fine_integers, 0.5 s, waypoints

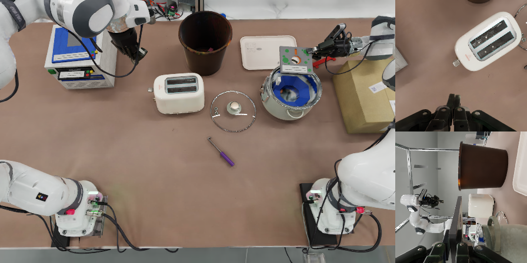R 612 -487 186, -15 99 4, 8 5 -100, 10. L 426 235 378, 2 -1 -100, -47 -88 0, 0. Camera -94 17 1061, 35 0 -94, -1 -100 -1
61175,-48670,18623,-15190,-1798,521,966,42611,23517,37830,30434,-7687,254,43

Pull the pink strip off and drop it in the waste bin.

59188,-48819,20555,-15602,-4701,-1822,28,41652,24468,37748,30388,-7952,-106,0
